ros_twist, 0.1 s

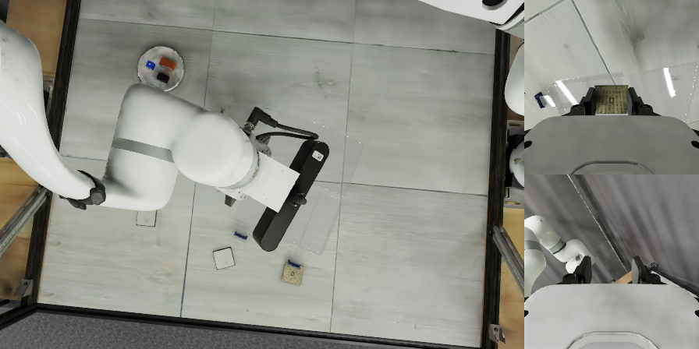R 147 -56 404, 30 96 0, 83 -26 -50, 51. L -79 34 74, -1 -14 -99, 91 -41 5, 39. Camera -123 13 708, 7 1 -100, 10 -100 0

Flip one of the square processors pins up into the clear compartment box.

right_twist: {linear: {x: 0.000, y: 0.000, z: 0.000}, angular: {x: 0.00, y: 0.00, z: 0.00}}
right_gripper: {position: 0.052}
left_twist: {linear: {x: -0.035, y: -0.016, z: -0.105}, angular: {x: 0.47, y: 0.00, z: 0.43}}
left_gripper: {position: 0.029}
